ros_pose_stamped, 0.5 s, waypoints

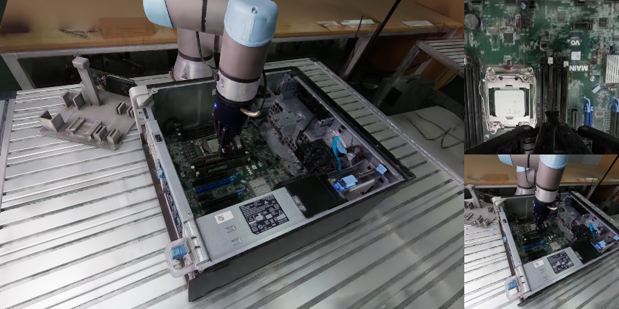R 393 -69 71, 0 -3 -100, 100 1 0, 1. Camera 718 -260 499, -55 37 -75, 42 90 14
pose: {position: {x: 0.3933, y: -0.0687, z: 0.0708}, orientation: {x: 0.705, y: 0.709, z: -0.012, w: 0.011}}
gripper: {position: 0.0010}

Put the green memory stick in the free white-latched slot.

pose: {position: {x: 0.3929, y: -0.0691, z: 0.0634}, orientation: {x: 0.705, y: 0.709, z: 0.007, w: -0.010}}
gripper: {position: 0.0004}
